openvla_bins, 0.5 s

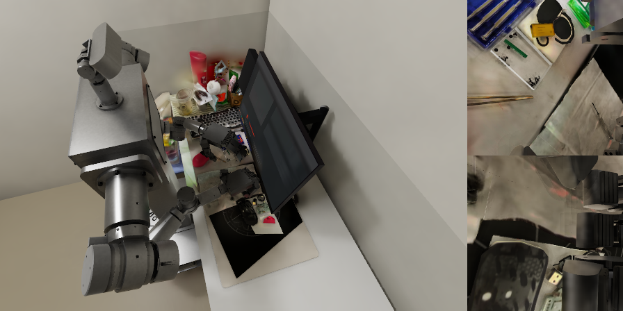R 53 151 1058, 19 54 82, -98 13 14, 0, tips -61 -86 117, -59 -91 115, -33 -101 107, -6 -90 64. L -37 4 1086, 7 75 66, 99 1 -11, 97, tips -60 61 142, -81 169 130, -59 195 128, -11 105 33. Camera 973, 0 -57 -82

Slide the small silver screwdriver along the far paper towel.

128 128 128 128 128 128 0 128 128 128 128 128 128 128 128 128 128 128 128 131 136 125 123 127 137 198 128 128 128 128 128 128 128 128 128 128 128 128
